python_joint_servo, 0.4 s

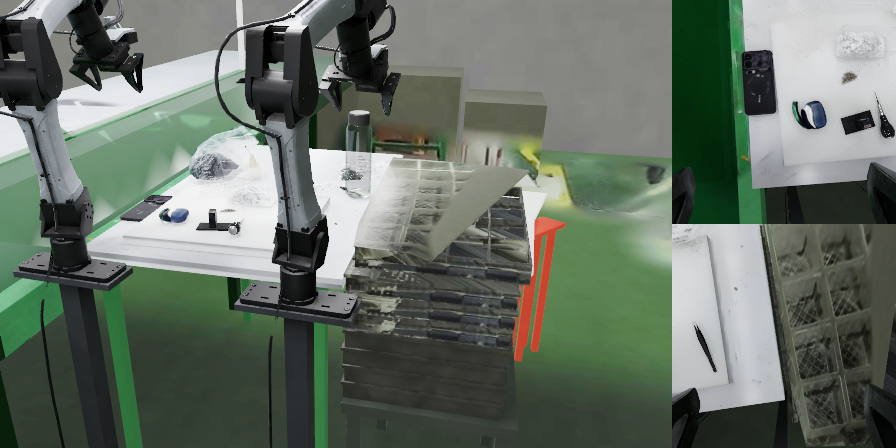R joints -11 78 96 -82 -4 -5, 283 -273 312, 46 -2 -89, -9 -100 -2, 98. L joints 13 76 99 -83 7 11, 276 271 328, 50 -1 -87, 0 -100 1, 98. Camera -901 -545 552, 89 25 -37, 27 -96 1
right.servo_j([-0.187, 1.354, 1.681, -1.422, -0.062, -0.080])
right.gripper.move(0.098)
left.servo_j([0.219, 1.332, 1.720, -1.452, 0.118, 0.184])
left.gripper.move(0.098)

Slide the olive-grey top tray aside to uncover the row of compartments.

right.servo_j([-0.037, 1.636, 1.728, -1.347, 0.112, 0.635])
